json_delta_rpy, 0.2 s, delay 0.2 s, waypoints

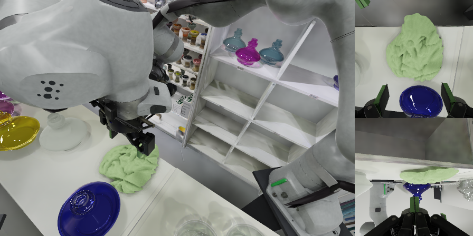R 334 20 85, -78 37 -50, -42 -91 -1, 0. L 152 44 154, 11 7 -99, -68 -72 -13, 88. Camera -112 2 538, 65 -21 -72, -20 -97 10

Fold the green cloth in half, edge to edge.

{"right": {"position": {"x": 2.5, "y": 27.7, "z": -4.3}, "rotation": {"roll": 1.2, "pitch": 4.7, "yaw": -0.9}}, "left": {"position": {"x": -7.6, "y": -27.0, "z": -8.5}, "rotation": {"roll": -0.7, "pitch": 1.5, "yaw": 0.4}}}
